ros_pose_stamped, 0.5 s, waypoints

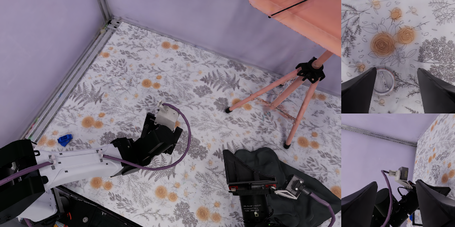R 313 -89 225, 89 46 5, 16 -21 -96, 59. L 353 114 33, 77 -3 -64, -5 -100 -2, 60. Camera 152 1 760, 35 16 -92, 41 -91 0
right_pose: {position: {x: 0.3126, y: -0.0889, z: 0.2246}, orientation: {x: -0.632, y: 0.278, z: -0.455, w: 0.563}}
right_gripper: {position: 0.0591}
left_pose: {position: {x: 0.3528, y: 0.1139, z: 0.0330}, orientation: {x: 0.905, y: -0.028, z: 0.425, w: 0.002}}
left_gripper: {position: 0.0600}

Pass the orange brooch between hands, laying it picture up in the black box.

right_pose: {position: {x: 0.3124, y: -0.0900, z: 0.2253}, orientation: {x: -0.632, y: 0.279, z: -0.456, w: 0.562}}
right_gripper: {position: 0.0584}
left_pose: {position: {x: 0.3547, y: 0.1215, z: 0.0396}, orientation: {x: 0.901, y: -0.008, z: 0.433, w: -0.003}}
left_gripper: {position: 0.0601}
